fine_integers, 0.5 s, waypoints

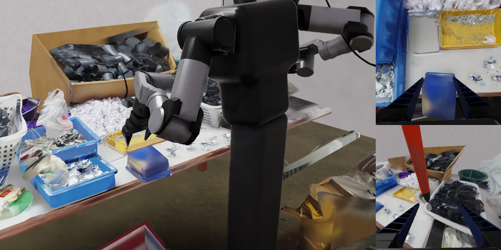R 245 -316 264, 94 25 -24, 26 -97 -1, 103. L 310 223 103, 46 -7 -89, -13 -99 1, 77. Camera -890 1245 816, 63 -68 -38, -74 -68 0
24485,-31647,26368,-23315,-2997,-18188,10340,30957,22297,10314,30025,-1946,7349,7708

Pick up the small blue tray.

24485,-31647,26368,-23315,-2997,-18188,10340,18261,23831,11467,24550,-151,12836,10031
